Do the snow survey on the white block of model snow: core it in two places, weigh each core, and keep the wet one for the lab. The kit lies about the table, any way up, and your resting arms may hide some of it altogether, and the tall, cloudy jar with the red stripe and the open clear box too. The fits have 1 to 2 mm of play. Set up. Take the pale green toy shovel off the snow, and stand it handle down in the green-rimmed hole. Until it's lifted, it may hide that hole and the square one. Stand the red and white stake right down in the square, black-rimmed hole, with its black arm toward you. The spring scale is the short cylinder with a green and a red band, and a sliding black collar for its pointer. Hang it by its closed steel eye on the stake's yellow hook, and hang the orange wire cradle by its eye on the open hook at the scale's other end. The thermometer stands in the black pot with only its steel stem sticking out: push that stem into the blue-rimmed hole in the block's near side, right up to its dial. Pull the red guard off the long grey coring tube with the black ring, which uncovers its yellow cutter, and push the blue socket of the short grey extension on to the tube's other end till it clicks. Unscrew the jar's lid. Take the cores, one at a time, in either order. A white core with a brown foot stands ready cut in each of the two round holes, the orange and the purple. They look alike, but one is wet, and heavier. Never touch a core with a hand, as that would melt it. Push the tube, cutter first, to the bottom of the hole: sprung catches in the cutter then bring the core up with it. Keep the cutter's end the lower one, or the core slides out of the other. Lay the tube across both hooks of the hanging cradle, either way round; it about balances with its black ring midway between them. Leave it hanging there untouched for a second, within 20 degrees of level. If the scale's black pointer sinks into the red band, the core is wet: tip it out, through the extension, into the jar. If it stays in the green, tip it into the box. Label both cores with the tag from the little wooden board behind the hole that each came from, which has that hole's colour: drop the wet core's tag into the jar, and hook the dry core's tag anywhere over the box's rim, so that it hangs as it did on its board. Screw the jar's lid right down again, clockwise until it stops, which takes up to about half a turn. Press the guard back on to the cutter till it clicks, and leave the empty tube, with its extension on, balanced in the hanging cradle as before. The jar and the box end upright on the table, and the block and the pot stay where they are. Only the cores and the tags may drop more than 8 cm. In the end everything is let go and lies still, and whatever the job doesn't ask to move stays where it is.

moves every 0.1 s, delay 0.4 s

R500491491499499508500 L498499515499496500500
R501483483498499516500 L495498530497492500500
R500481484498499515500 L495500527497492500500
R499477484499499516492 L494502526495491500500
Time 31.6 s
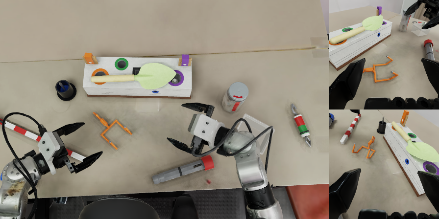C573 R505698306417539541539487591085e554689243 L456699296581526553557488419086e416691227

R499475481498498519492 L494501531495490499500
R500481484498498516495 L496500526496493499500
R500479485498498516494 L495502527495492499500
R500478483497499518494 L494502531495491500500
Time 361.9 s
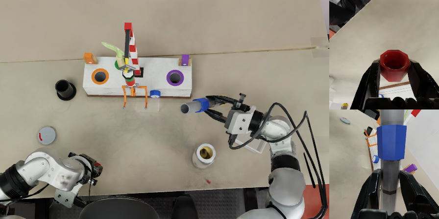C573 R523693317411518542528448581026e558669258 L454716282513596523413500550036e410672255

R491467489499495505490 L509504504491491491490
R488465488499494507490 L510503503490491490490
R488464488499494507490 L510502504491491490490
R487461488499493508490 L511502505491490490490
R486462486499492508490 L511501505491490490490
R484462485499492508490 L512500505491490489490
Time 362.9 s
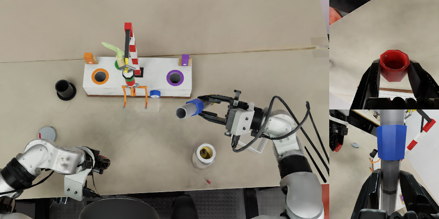C573 R515672309404509527520452585026e562658254 L460718285528595510408524530036e412675256

R478471477504488507490 L513496508493490487490
R475477474505488507490 L514495508493490487490
R477482477506489507490 L513495508493490488490
R475493475508489506490 L513494508493490487490
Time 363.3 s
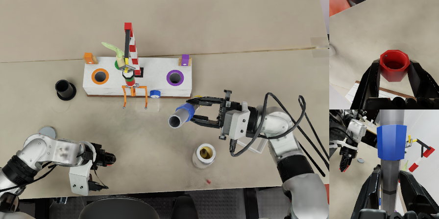C573 R508662303401502516513452587026e563655253 L463718286538592505409537518036e413676257

R473501474510488505490 L513493509493490486490
R475505475510490504490 L513493508494491487490
R478514477510492503490 L514491509493490486490
R479521477510493502490 L515490510493489484490
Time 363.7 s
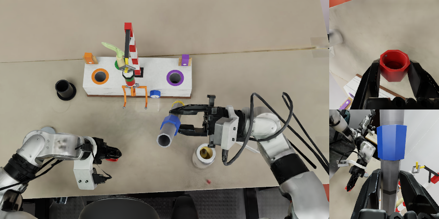C573 R500655295400494502505448585026e562654254 L467717289550587503413549504036e414678257

R485518483508494501490 L512491509494491487490
R487518485507496501490 L512490509494490486490
R487521486507497501490 L515487511494489484490
R491517490505498501490 L518484512492487480490
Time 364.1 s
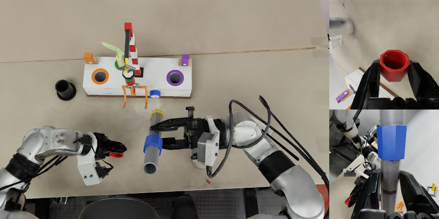C573 R491657287401490489498438578026e561658256 L472715291562579502422561490036e415680257

R496507495503499500490 L518483514492487480490
L516482514492487479490
L516481514492487479490
L515480513492487479490
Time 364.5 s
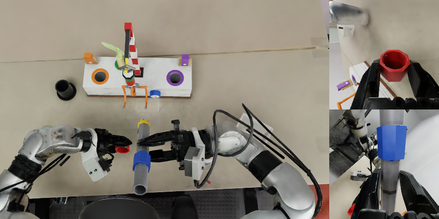C573 R485665280402491482493430571026e559663259 L477712295575566506437573474036e416682257

L515479513491487480490
L514478513491487480490
L515476511491488479490
L514475510491489479490
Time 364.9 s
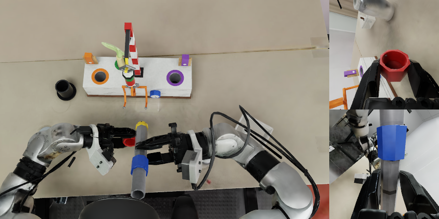C573 R485665280402491482493429571026e559664259 L482707299587548512461582457036e418686256

L513474510491489479490
L512475509491490481490
L510478507492492483490
L508480506494494486490
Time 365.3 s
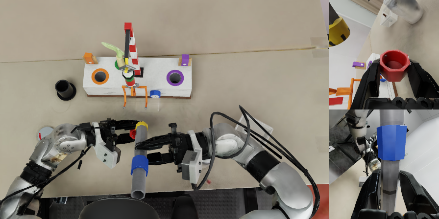C573 R485665280402491482493429571026e559664259 L486702302593532520483582445036e420689254

L506483502496496490490
L504486498498497493490
L503487495499498495490
L503487495499499496490
